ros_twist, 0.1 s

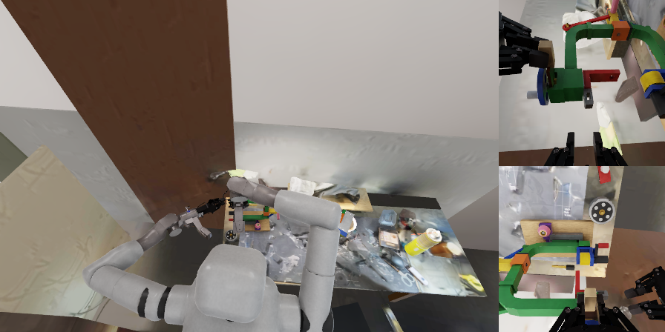R 430 36 264, 25 4 -97, -10 99 1, 14. L 487 127 215, 59 -81 -6, -6 3 -100, 23. Camera -102 -39 1193, 65 4 -76, 8 -100 2

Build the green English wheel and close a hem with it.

right_twist: {linear: {x: 0.011, y: 0.000, z: -0.001}, angular: {x: 0.00, y: 0.00, z: 0.00}}
right_gripper: {position: 0.011}
left_twist: {linear: {x: 0.000, y: 0.000, z: 0.000}, angular: {x: 0.00, y: 0.00, z: 0.00}}
left_gripper: {position: 0.022}
